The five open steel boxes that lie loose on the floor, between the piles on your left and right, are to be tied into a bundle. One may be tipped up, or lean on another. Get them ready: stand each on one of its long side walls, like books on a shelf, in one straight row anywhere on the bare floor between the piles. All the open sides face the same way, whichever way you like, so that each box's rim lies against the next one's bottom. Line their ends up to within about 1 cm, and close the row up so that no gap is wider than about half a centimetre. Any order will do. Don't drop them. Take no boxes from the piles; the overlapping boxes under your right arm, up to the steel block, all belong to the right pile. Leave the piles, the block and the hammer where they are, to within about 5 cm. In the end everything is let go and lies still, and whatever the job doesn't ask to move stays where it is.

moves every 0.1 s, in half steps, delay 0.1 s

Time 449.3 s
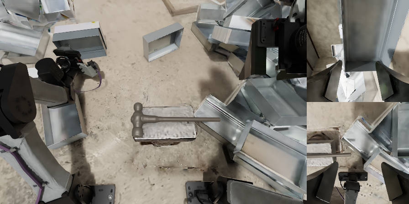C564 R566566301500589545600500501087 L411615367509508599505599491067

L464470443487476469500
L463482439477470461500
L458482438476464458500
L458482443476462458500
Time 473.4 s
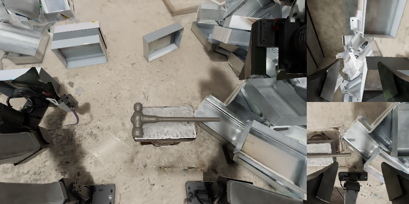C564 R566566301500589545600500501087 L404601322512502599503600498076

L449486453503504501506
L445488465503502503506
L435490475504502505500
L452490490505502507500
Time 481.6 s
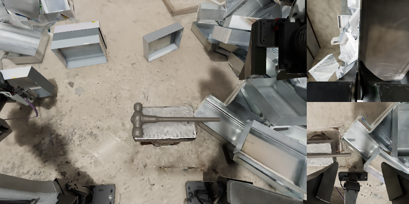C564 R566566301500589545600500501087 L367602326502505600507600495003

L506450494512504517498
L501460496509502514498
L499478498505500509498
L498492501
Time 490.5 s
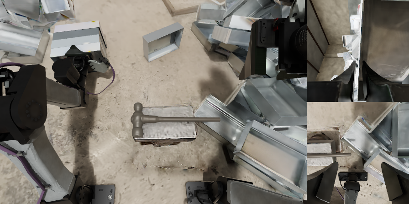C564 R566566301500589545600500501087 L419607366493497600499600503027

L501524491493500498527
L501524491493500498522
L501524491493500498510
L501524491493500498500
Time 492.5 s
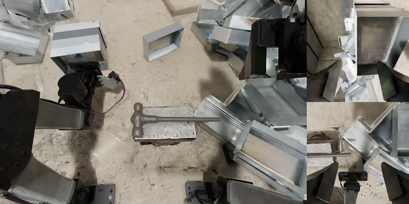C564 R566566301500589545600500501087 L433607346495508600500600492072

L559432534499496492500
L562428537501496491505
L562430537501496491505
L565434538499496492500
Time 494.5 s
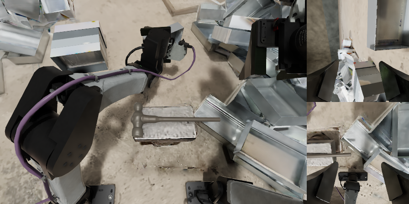C564 R566566301500589545600500501087 L499596369509523597512596476081

L538506516499498492500
L533504516499496492500
L535502519501496491500
L533502514502498493500
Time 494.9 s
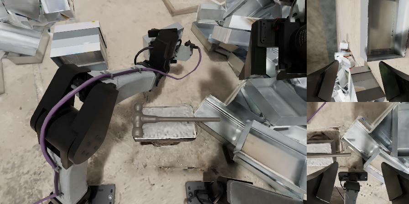C564 R566566301500589545600500501087 L505600371511525596513596474081

L528500511502498493500
L519494510502498493500
L517488511502496493500
L517488511502498493500
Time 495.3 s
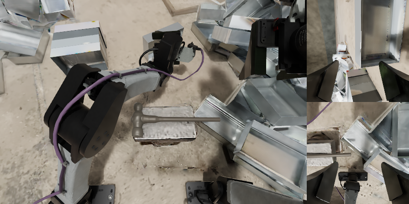C564 R566566301500589545600500501087 L508603373512525596514595473081

L521490511502498495500
L521496510
L520496508
L515492505
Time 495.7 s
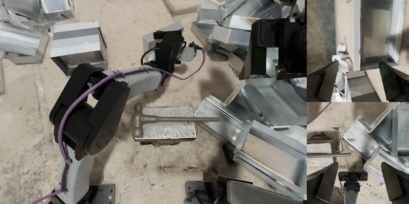C564 R566566301500589545600500501087 L510604374512525596514595473081

L510484505502498495500
L508480505504496494500
L508480505504496494500
L508480505504496494500
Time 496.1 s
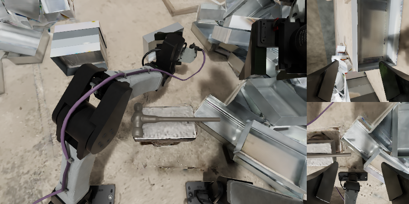C564 R566566301500589545600500501087 L511605374512526596514595473081

L508484504502498495500
L503494501
hold
L498504501
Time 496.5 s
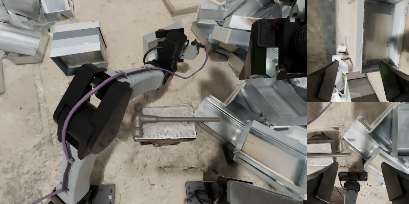C564 R566566301500589545600500501087 L512602374512523596517595475081

hold
hold
hold
hold
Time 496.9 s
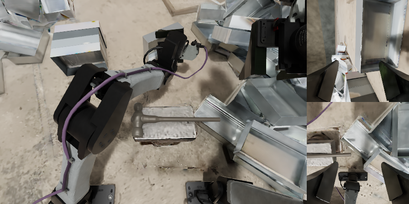C564 R566566301500589545600500501087 L512603374512524596517595474081

hold
L504506516499500503500
L505514530
L505522549497502503500
L502528559495502504500
L500526564495502504500
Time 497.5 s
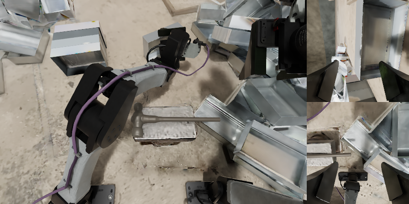C564 R566566301500589545600500501087 L514604378512524596517595475081

L494522560495502504500
L494518547495504504500
L498516537495506504500
L501516532495506504500
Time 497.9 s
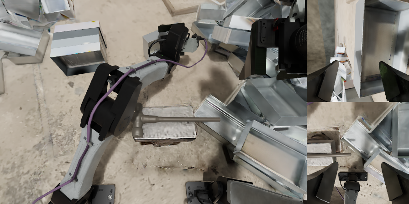C564 R566566301500589545600500501087 L514607388509524597518595475081

L502514529498506505500
L499514526498506505500
L496512518498506505500
L495508517497504503500
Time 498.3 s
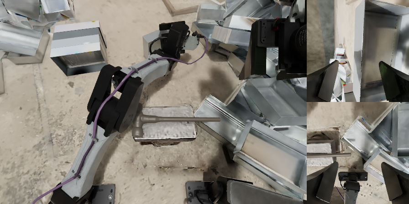C564 R566566301500589545600500501087 L515608392510524597518595474081

L494504519499504503500
L496500523503504501500
L495504521
L494508517
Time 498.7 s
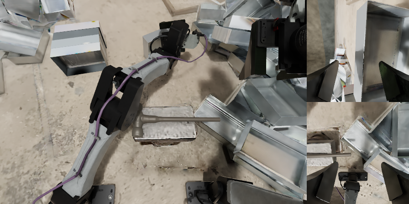C564 R566566301500589545600500501087 L516607394509523597518595475081

L493506511499506503500
L495504508499506503500
L496502508499506503500
L496502506499504503500
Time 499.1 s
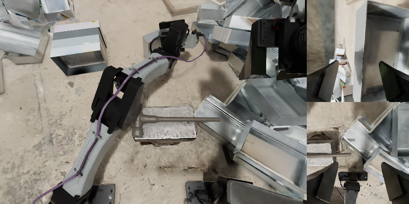C564 R566566301500589545600500501087 L515608395509523597518595475081

L496502506
L498500505
hold
hold
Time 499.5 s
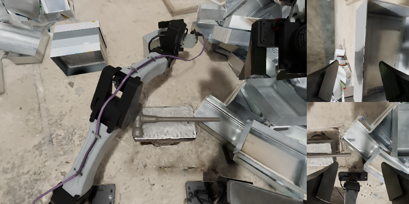C564 R566566301500589545600500501087 L515608396511524597517595475081

L502504499
L502504499
L499504498
hold
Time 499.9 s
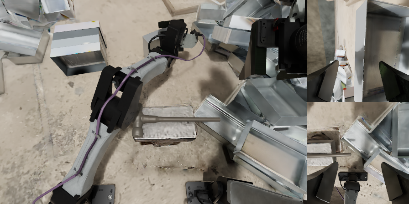C564 R566566301500589545600500501087 L515608396511524596517595474081

hold
hold
L499500498500500500460
L499500498500500500460
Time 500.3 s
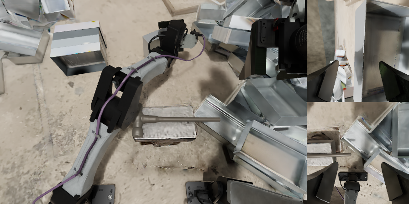C564 R566566301500589545600500501087 L515608396511524596517595474073

L500500500500500500460
L499500498500500500460
L499500498500500500464
L500500500500500500485
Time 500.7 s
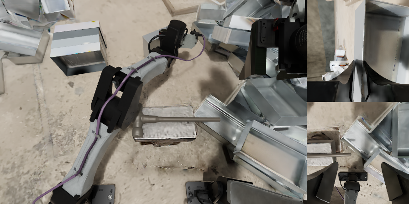C564 R566566301500589545600500501087 L514608396511524597516595475009

L505504496
L505504496
L503504497
L501492491
L499480485
L496460476
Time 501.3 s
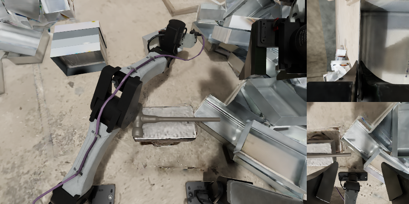C564 R566566301500589545600500501087 L514608396511523597516596475003

L494442466
L495420462
L498400460
L504400469506500500498
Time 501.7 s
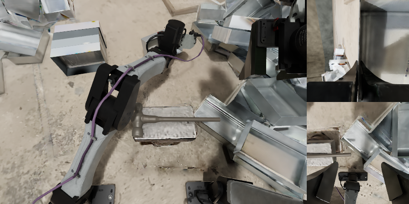C564 R566566301500589545600500501087 L513608393511527596516594471003

L507404478510500498498
L506406487513500495498
L503406490515500495498
L503406490515500495498
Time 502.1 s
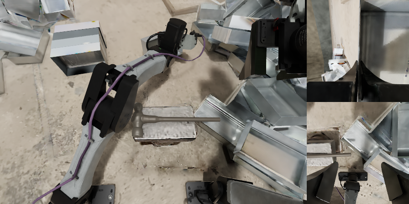C564 R566566301500589545600500501087 L513607391511531595515594468003

L503406490516500496498
L504408494517500494498
L504412499519500493498
L499422503517498494498
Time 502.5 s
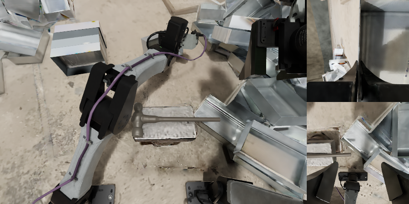C564 R566566301500589545600500501087 L514604389511531594514594468003

L496444506515498495498
L495470508511496496498
L496490508508498497498
L496498508
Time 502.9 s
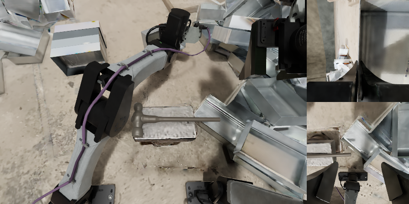C564 R566566301500589545600500501087 L514596389512526596516595473003

L498502507
L498504505
L499508503
L501508502
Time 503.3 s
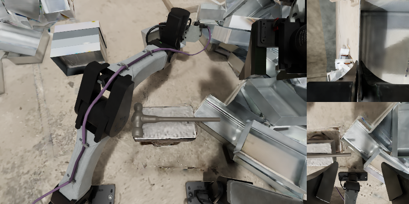C564 R566566301500589545600500501087 L514594389512523596517595475003

L501510502
L501510502
L501510502
L501510502
L501510502
L503510501
L503510501
L503510501
L494500496498504501498
L488490490499506503498
L470472470498512505498
L447450453498518505498
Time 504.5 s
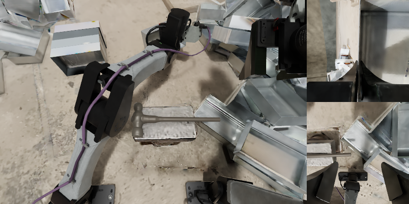C564 R566566301500589545600500501087 L513596389512524596516595474003

L431416444501518502498
L430380447509518497498
L436372447513518495498
L464404460511516496498
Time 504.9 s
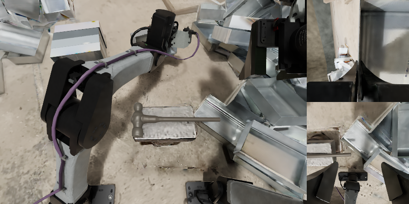C564 R566566301500589545600500501087 L502593381516530594510594468003

L469434456508518499498
L465456451504520501498
L448464438501520504498
L456456454503516501498
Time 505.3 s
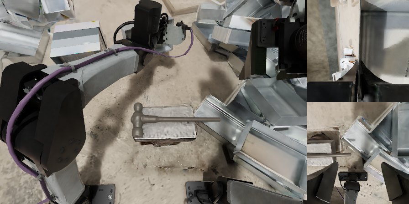C564 R566566301500589545600500501087 L496585375521528594509595470003

L453438453510516498498
L455438446510518498498
L448450432508522499498
L463456450508518499498
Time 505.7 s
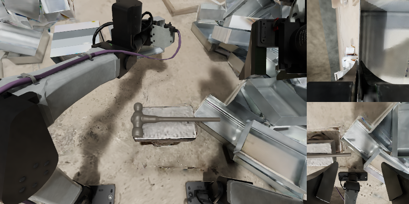C564 R566566301500589545600500501087 L486580368524527593507595471003

L461458452512518498498
L460464449514520497498
L449470436515524499498
L461468450513518500498
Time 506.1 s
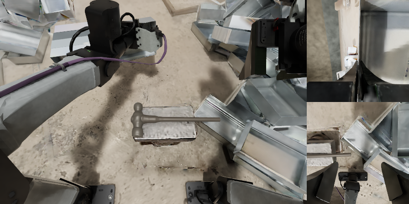C564 R566566301500589545600500501087 L477577362528525593505596472003

L461460452518520498498
L463462450523522498498
L454474438523526498498
L464476454519520499498
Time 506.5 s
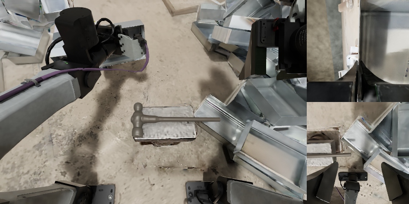C564 R566566301500589545600500501087 L467576355532521592505597476003

L467472455523522500498
L470474451526524501498
L458482438528526501498
L468478452524522502498
